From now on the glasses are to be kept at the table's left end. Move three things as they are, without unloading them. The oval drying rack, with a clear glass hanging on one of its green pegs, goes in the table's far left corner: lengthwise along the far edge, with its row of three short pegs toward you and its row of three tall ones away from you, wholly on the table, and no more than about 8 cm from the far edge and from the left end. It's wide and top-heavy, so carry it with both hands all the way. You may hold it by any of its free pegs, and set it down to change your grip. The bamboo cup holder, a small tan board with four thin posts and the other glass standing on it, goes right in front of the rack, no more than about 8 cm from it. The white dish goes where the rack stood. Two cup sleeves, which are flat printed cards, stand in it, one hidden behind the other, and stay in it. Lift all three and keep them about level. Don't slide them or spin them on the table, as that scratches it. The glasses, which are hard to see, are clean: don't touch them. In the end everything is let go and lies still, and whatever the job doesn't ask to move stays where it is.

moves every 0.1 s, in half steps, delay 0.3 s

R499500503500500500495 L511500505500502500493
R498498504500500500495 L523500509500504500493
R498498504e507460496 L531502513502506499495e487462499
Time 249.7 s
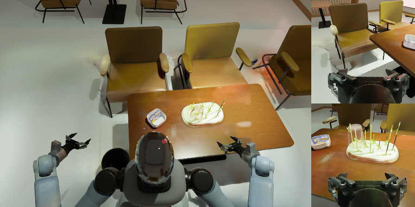C556 R610774373468559574593504537104e606737232 L387769374530556577593501464104e393742231

R496496505e508446494 L532502515e484450498
R498502501500502500500 L529510507497506499500
R497498502500502500492 L533504509500506500490
R495498503500500500492e506460498 L531502510500506500490e486466505
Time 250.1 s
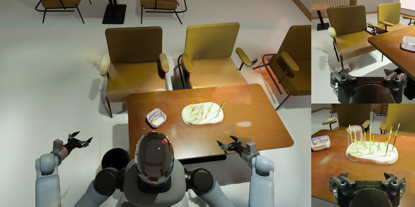C556 R610773374468559574593504537100e606734232 L390769376531555578592501462097e391740231

R494496506500500500493e510448500 L534502511500506500493e482456505
R497502502 L530506509498506501500
R495500503 L531504510
R496498505 L531502513502506499500
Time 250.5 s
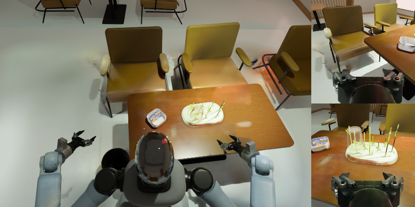C556 R609773375469559575593504535093e607728231 L396769378534554577591501459089e389734232

R496498505503500501500e504462502 L532502512502506499500e483468511
R496496505e503454501 L526500509e484460508
R497502499497500499491 L526506506498506501490
R496498505500500500491 L528502510500506500490
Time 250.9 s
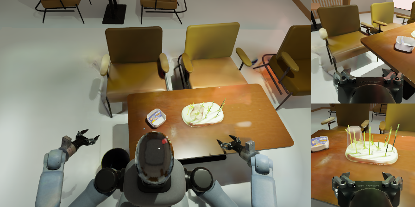C556 R609772376469558575593504535092e608724232 L401770381536554576590501456088e386731234

R494498506500502500493 L529502511500506500492
R494498506e502476503 L531502510500506500500e484480516
R494496506e503472505 L532502512502506499500e482478517
R495498503502500499500 L531504510
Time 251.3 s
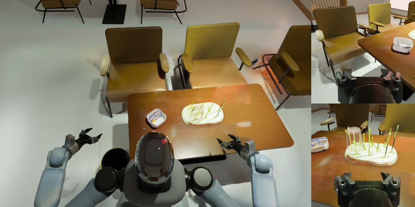C556 R609772376470559575594504534084e609719232 L406770383539554575588502453080e383726236

R496496505 L531504510499506498500
R495498503 L527502508
R496496505501500502490 L524502508502504499491
R496496508501502502490 L528502510502504499491e487484516
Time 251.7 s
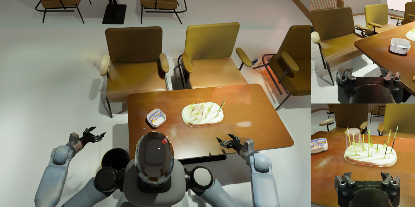C556 R608771378471558576594503534083e610716233 L412770385541553574587502451078e380724239

R496496508501502502492e505490504 L532502512500506500493e481482522
R493496507e505488504 L531504510500506500500
R494498506 L529502511502506499500
R496496508 L531502510
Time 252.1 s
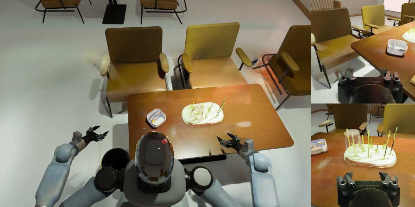C556 R608771378471558577594503533076e610716233 L416770387543552573586501449071e378723242

R496496508502502499500 L531500510500506500500
R496496505 L527500508
R493496504501500502489 L526500509502504499491
R494496506501500502489 L528502510502504499491
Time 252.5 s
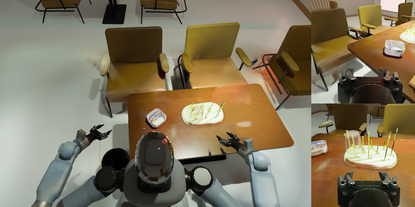C556 R608770380471557577594504533074e611715234 L421771390546552572584501446069e375722246

R496496508500502500492 L532502512501506497494e483488528
R496496508 L532500512499506498500e481488530
R494494509 L528504510500506500500
R496494508503500501500 L528502510
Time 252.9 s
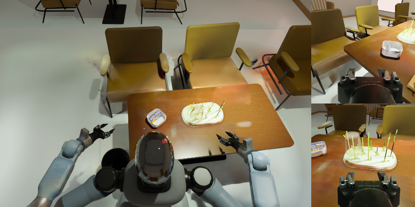C556 R607770381472556578595503532066e611716234 L426771392548552571582502443063e372722250

R496494508e502490503 L530504509500504500500
R494496506e502488503 L527502508
R494498506500502500490 L526500509500506500492
R496496508502502499490 L528500510502506499492
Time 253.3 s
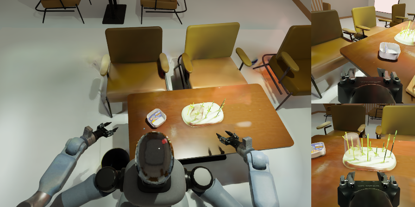C556 R607769383473556578595503531064e612716235 L433771394551551570580501441061e369720256

R493496507503500501493 L529502511502506499494
R496494508 L529502511
R496496508 L528500513501504497500
R496496508 L529502511501506497500
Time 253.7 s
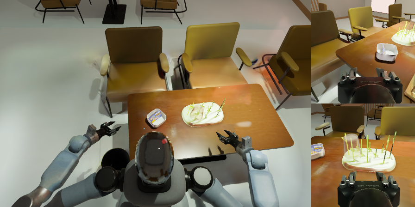C556 R606768384474556579596503530056e612715235 L438772396553551568578501438055e366720261

R496494508500502500500 L528502513
R497494507 L524500510500504500500
R493494507503500501490 L526500509500506500492
R496496508503502501490 L527502511500506500492
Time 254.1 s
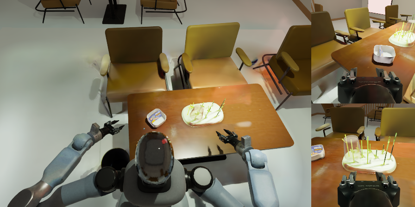C556 R606768385474555579596503529055e613715236 L443772399556550567577501436054e364720267

R493496507500502500493e503490505 L527502511502504499494
R493496507e504488507 L528500513502504499500
R493496507 L529502511
R496496508503500501500 L528502513500504500500
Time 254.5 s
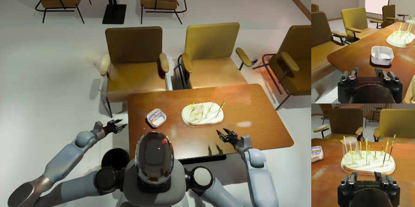C556 R606767386475554580596502528048e613716236 L448772401557550565574501433048e362720273

R496496508 L528502510502506499500
R496498505 L524500510
R494496506500502500492 L523502509500504500492
R494496506500502500492 L526502509499506498492
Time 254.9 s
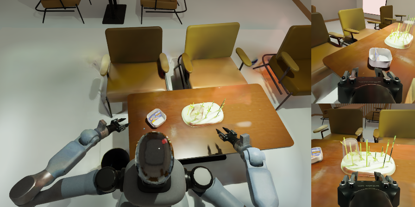C556 R605766388476554581596502527046e614714237 L454772403560549564573501431046e360720281

R491494508501500502494 L526502514500506500495
R496494508 L526502514
R496494508502502499500 L528502513502504499500
R498494508 L529502511
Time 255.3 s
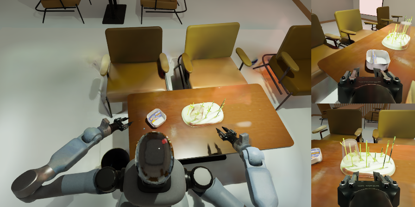C556 R604766389477554581596502526040e615715238 L459773405562549562570501429040e359719287

R493494507e503492505 L527504511499504498500
R494496506e503490505 L524504508
R496498505501502502493 L521504510500504500494
R494496506501502502493 L524504510500506500494
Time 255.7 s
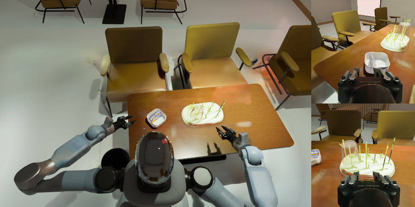C556 R604765390478553581597502525039e615715239 L464773408564548561568501427039e359719295

R493496507501500502494 L527506511500506500495
R494496509 L527506511
R496494508502502499500 L527504511501504497500
R497494507 L528504510
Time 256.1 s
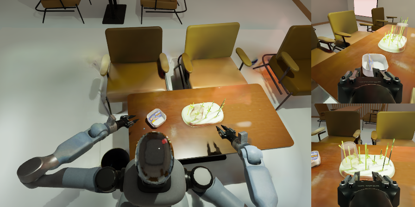C556 R604764392478553582597502524034e616714239 L469773410566547558566501425034e359719301

R493494507 L527506511500504500500
R496496508 L524504508
R496496508503500501494 L522504511500504500495
R497494507503502501494 L525504512499506498495
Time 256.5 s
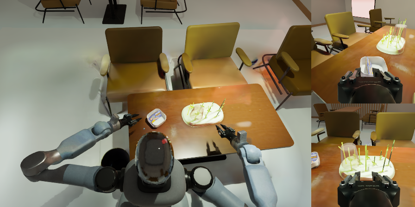C556 R603763393479553582597502523032e617715240 L474773413568546557564501424033e360718308

R494496506 L528502513
R493496507e504492507 L526502514502504499500
R494494509e506490508 L528502513
R496496508 L526504514500504500500
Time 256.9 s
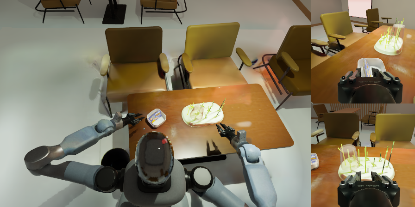C556 R603763394480552583597501522028e617715241 L480774415570546555562501421029e361718315

R497496507500502500500 L529502511499506498500
R498498504 L522500511
R493496504 L521502510502504499500
R494496506503500501500 L525500512
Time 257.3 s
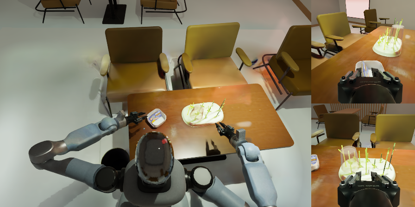C556 R602762396480552583598502522027e619714242 L485774417571546553559501419029e363718322

R494494509 L528502513502504499500
R496496508500502500500 L528502513502504499500
R494496509 L526504514499504498500
R493494507 L528502513499504498500
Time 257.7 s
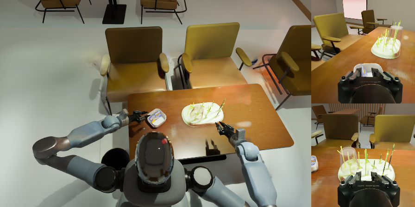C556 R602761397481551584598501521027e619714243 L490774419573545551557501418029e365718328

R494494506503500501500 L526500514502504499500
R496494505 L522500511502504499500
R494496506501502502495 L522502511500504500494
R494496509500502500495 L525502512500504500494
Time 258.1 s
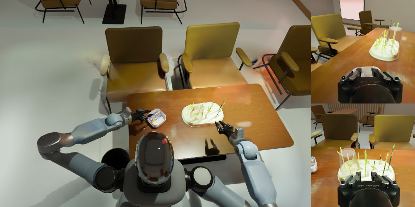C556 R601761398482551584598501520027e620715244 L495775422575544549555501416029e367718334

R493496507 L528502513500504500500
R493494507 L528502513501504497500
R496494508503502501500 L528502513501504497500
R496494508 L528504513500504500500
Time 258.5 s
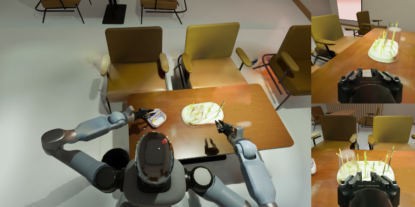C556 R601760400483550585598501519023e621715245 L500775424576544547552501415024e370719339

R492496506e504490507 L528502513500506500500
R494496506e504490507 L524500510
R494498506 L521502513501502497500
R497498507 L525502512501504497500
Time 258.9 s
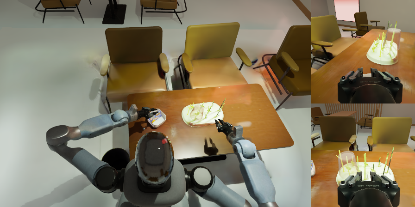C556 R601759401484549585598501518023e621715246 L506776426578543545550501413023e373719345

R497496507500502500500 L528504513
R498496508 L527500515502504499500
R493494507 L528502513
R494494506503500501500 L526504514500504500500
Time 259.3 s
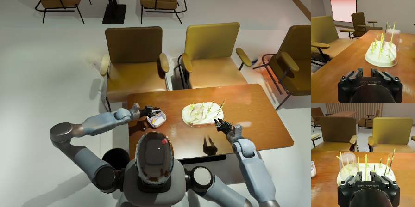C556 R600758402484549585598501518023e622715247 L510776429580542543547500412023e377720349

R496494508 L528502513
R494498506 L522500514501504497500
R494498506500502500500 L522502511
R497496507 L523504513500504500500
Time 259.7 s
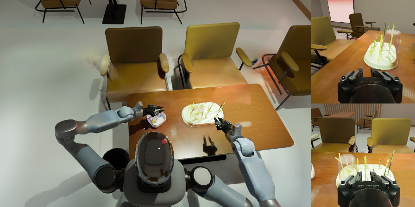C556 R600757404485549586599501517023e623715249 L516776431581542541545501411023e381721354

R493494507 L529502511
R496494508502502499500 L527502515502504499500
R496496508 L528504513501504497500
R493496507 L526504514499504498500
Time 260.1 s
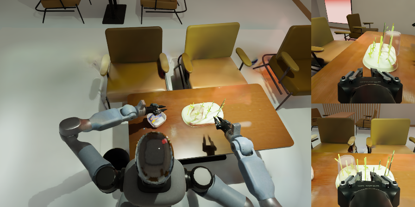C556 R599757405486549586599501516023e624715250 L521777433582541539542501409023e384721358

R494496509 L528502513500504500500e526492524
R497496507501502502500 L522500511502504499500e522492519
R497496507 L522502511
R496496508 L523506513500504500500
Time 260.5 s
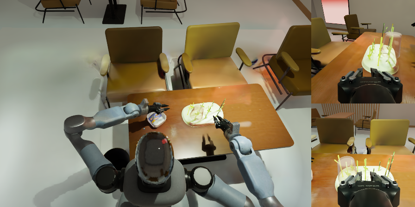C556 R598757406487548587599500515023e625715251 L526777436584540537540500408023e389722362

R493496507 L529504511499506498500
R497496507502502499500 L526504514501504497500
R498496508 L526504514502504499500
R493496507 L528504513500506500500
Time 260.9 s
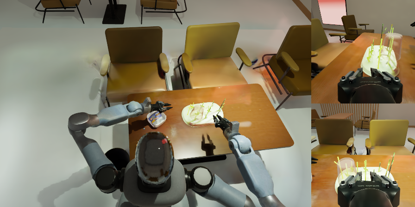C556 R598756408488548587599501514023e626716253 L531778438585540534537501407023e394722366

R494496509501502502500 L528502513
R497496507 L521502513501502497500
R494498506 L523504509501504497500
R494498506 L527506511500506500500e530494519
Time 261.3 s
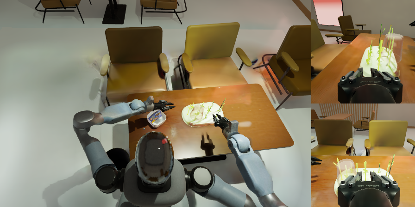C556 R598756409489548587599500512023e627716254 L537778440587539531534501406023e399722370

R496498508503502501500 L529504511502506499500e532492519
R498498508 L526506514502504499500
R494500506 L523508513500504500500
R494500506 L527506511499506498500
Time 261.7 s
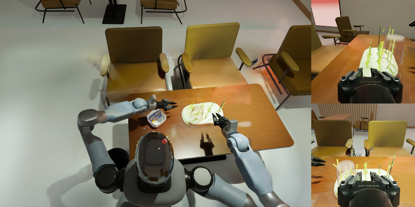C556 R597755410489547587599500512023e628716256 L541779442588538529531500405023e403723372

R497500507500502500500 L524506510
R499498506 L522506511501504497500
R498498504 L513502505
R497498502 L512504507e517494508
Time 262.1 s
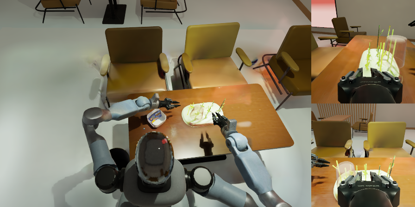C556 R597755412491546588599500510023e628716257 L547780444589537525527500404023e409723376

R498500504502502499500 L515504504500504500500e521492510
R498500504 L518506502
R494502502 L513502508502504499500
R497502502 L513504505
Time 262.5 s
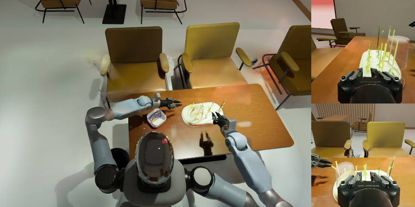C556 R597755412492546588600500509023e629716258 L550781445590536523525500403023e413724377

L512508504
R499500503 L513506501500504500500
R499500503 L511504502
R499500503501502502500 L509504506
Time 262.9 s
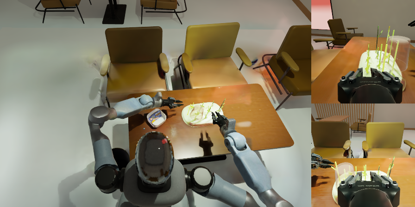C556 R597755413492546589600499509023e629716259 L553781446591535521523500403023e417724379

L510504500499502498500
R498502501 L512504499
R497500502 L509504503500504500500e516496506
R498500504 L511502502e516494506
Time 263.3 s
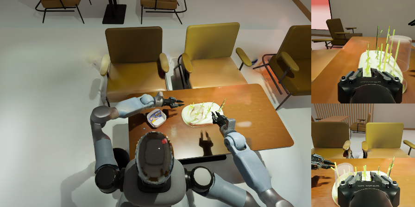C556 R597755413493546589600500508023e629716259 L555782447591535520521500402023e419725379

L508504504
R501502502 L509502503502502499500
L511502502
R502502503 L508506502499502498500
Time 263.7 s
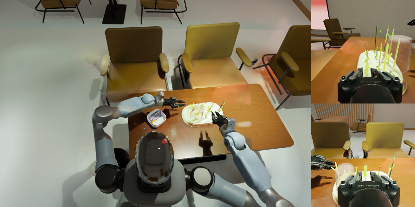C556 R597755414493546589600500508023e630716260 L557782447592535518519500402023e422725380

L504504499
hold
hold
hold
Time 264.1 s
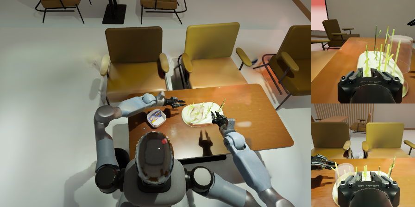C556 R596755414493545589600500508023e630716260 L559783448592534517518500402023e424725381

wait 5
R500506510502502499500 L512504499
R499510520 L523508501
R497516524 L530510501
R501514526 L527510504
R501514523 L524510503
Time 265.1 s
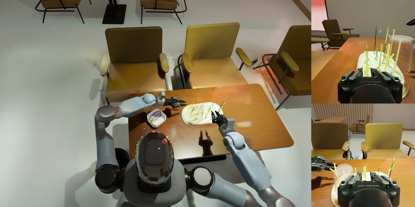C556 R597756416494545589600500507023e631716262 L560783448593534516517500402023e425726381

R500510514 L515508504
R500510514 L515506504
R500510517 L516506506
R500510517 L518506502
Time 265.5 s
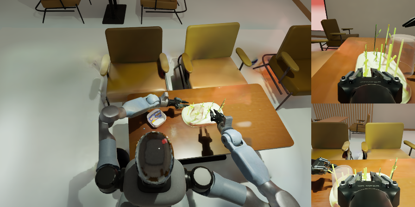C556 R596759420494545589600500507023e633716268 L566785448593534516517500401023e430728382

R501508516 L515506504
R502508513 L513506505
R501508512 L512506504
R501508512 L511506502
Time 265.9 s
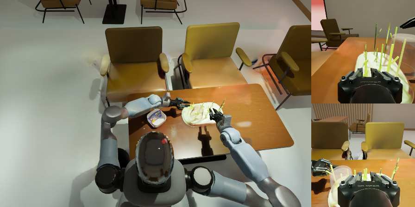C556 R596760424494545589600500507023e634716272 L569786448593534516517500401023e433729382

R500506510 L509504503
R501506509 L509504503
R501506509 L509504503
R502504506 L506502501
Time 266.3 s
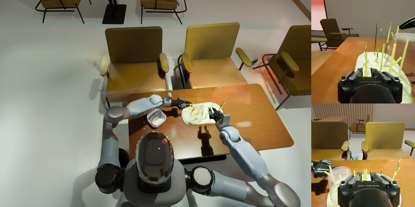C556 R596762426494545589600500507023e635717275 L572787448593534516517500402023e436730383

R502502506 L506502501
R500504507 L507504503
R500504507 L508504502
R500506507 L508504502
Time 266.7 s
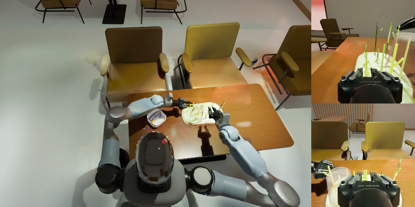C556 R596763428494545589600500507023e636717277 L573788449593534516517500402023e438731383

R501504509 L508504502
R500506510 L508504502
R501506509 L509504503
R500506507 L508502504
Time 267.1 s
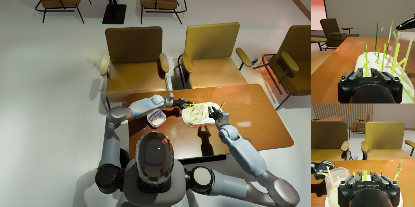C556 R596763429494545589600500507023e636717279 L575788449593534516517500402023e440731383

R501502504500500500477 L504502502500500500477
R501500502500500500477 L501500502500500500477
R500500500500500500486 L500500500500500500486
hold
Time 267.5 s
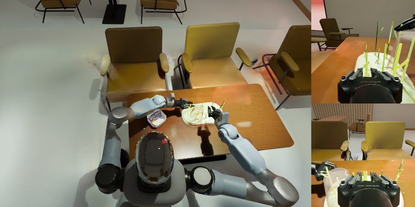C556 R596764431494545589600500507019e637717281 L577789449593534516517500402019e442732383

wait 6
R500490500 L500490500
R500478500 L500478500
R500460500 L500460500
R499444503 L501444504
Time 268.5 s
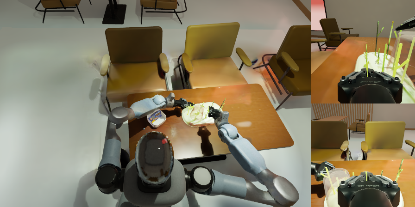C556 R596764431494545589600500507005e637717281 L577789449593534516517500402005e442732383

R499438503 L499438506
R499440503 L501440504
R499460503 L501460504
R499480503 L501478504
